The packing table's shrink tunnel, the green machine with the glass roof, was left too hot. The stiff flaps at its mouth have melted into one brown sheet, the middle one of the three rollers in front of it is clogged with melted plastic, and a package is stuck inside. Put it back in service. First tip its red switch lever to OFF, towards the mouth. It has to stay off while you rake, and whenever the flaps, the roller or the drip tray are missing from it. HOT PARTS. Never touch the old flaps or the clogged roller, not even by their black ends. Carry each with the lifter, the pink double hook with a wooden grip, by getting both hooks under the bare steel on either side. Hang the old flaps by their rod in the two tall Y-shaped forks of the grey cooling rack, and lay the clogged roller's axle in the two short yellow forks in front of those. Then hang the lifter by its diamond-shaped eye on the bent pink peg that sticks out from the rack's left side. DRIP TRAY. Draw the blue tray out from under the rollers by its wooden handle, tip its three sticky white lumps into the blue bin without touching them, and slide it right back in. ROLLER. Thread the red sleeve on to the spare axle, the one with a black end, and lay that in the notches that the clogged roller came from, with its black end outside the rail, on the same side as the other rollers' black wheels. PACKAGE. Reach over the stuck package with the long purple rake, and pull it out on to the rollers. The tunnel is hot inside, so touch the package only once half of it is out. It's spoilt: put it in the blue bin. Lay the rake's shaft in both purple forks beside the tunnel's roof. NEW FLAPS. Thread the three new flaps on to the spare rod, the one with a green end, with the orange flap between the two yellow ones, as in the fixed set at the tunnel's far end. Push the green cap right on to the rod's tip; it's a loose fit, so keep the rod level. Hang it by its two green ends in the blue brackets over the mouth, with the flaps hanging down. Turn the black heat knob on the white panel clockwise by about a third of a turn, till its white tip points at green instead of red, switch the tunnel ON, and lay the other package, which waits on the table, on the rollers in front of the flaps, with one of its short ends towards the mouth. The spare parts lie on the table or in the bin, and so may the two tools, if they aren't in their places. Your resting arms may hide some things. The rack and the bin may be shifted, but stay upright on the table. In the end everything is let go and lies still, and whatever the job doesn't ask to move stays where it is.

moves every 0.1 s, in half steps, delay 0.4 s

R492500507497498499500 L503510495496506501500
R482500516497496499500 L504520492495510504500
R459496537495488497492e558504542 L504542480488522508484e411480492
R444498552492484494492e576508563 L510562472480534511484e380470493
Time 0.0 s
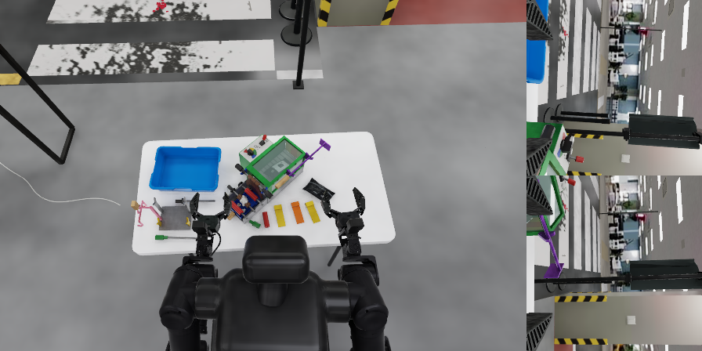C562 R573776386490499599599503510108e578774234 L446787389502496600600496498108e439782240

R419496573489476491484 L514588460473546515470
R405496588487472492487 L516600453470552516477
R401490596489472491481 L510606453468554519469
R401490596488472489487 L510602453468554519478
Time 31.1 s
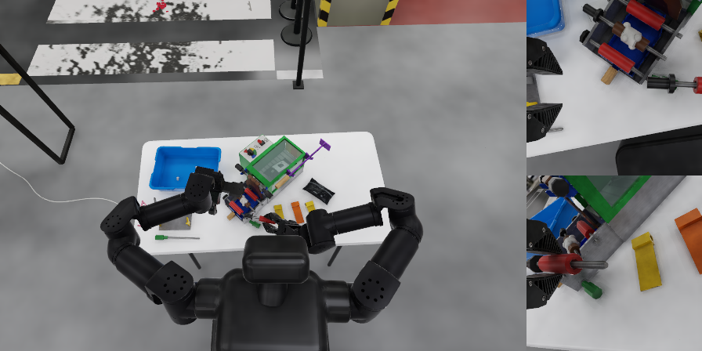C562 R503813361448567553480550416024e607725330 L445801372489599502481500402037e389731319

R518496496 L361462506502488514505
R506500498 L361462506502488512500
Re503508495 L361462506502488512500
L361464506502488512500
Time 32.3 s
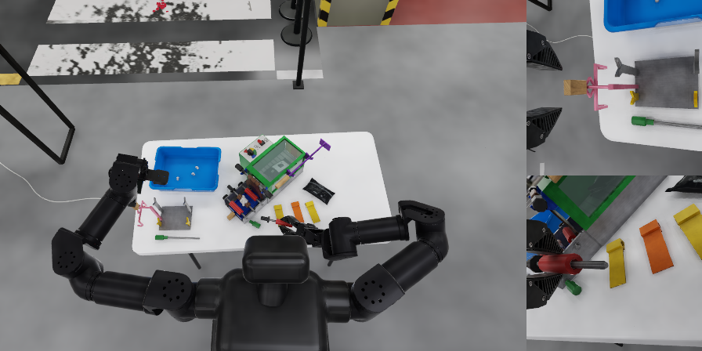C562 R518812358448567553479550416024e621721317 L369781374462593499499499400046e373718294

L503502503
L503502503
L504504501
L502502499
hold
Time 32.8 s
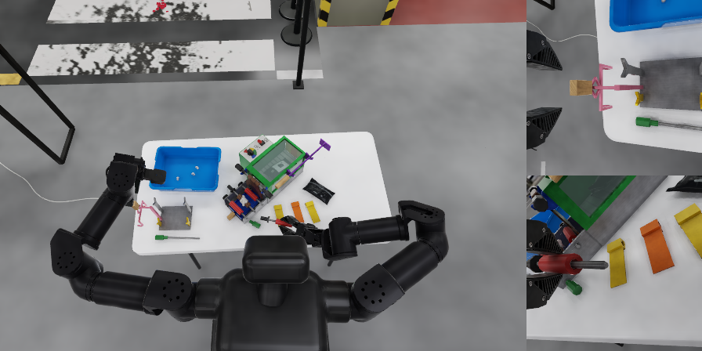C562 R518812358448567553479550416024e621721317 L368780374462593499500499400046e373718294

hold
hold
hold
L498512501
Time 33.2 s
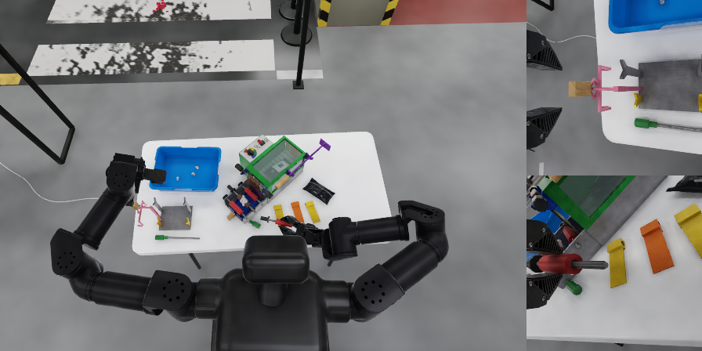C562 R518812358448567553479550416024e621721317 L368781375463593499500499400046e373718294

L496526499
L491556497
L488578496
L485578492
L483568493
L484550495
L487540494
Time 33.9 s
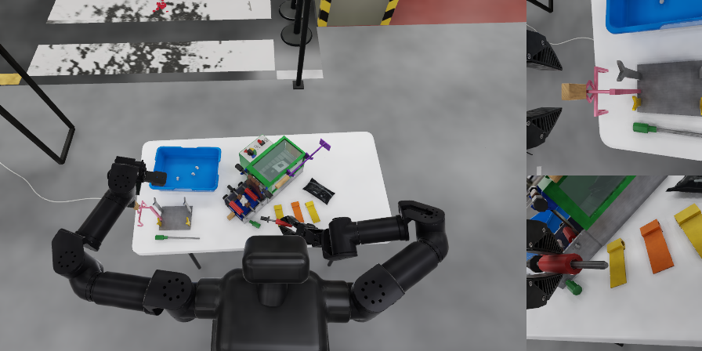C562 R518812358448567553479550416024e621721317 L367785375463593501500501400046e373718294

L494520496500498500465
L499508496500500500465
L500502500500500500473
L499502498498500501487
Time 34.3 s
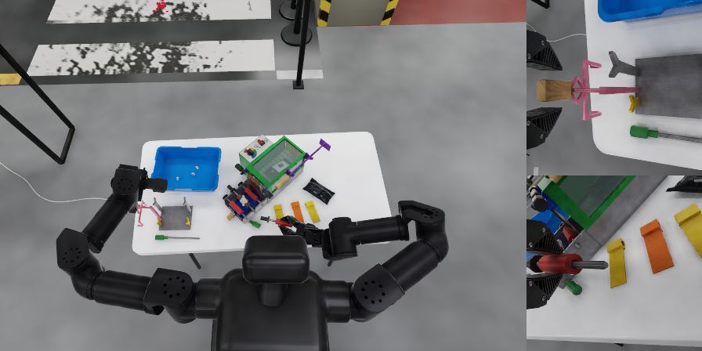C562 R518812358448567553479550416024e621721317 L364799375463593500500500400046e374721294

L499502498498500501487
L499502498500500500487
hold
hold
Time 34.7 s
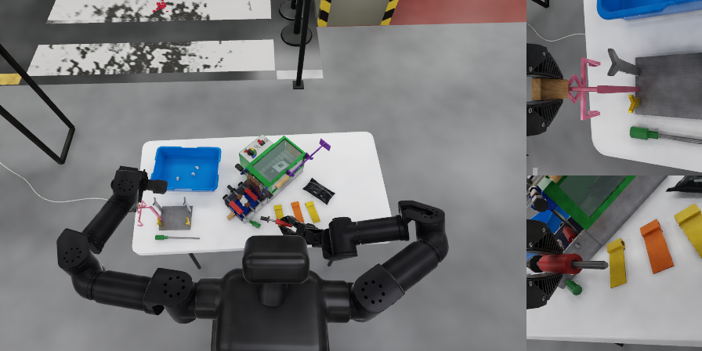C562 R518812358448567553479550416024e621721317 L363801375463593500500500400026e374721294

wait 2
L500490500
L500478500
L481476500
L460480505
L444478504503502501490
L441474505503504501490
L467438509502520499490
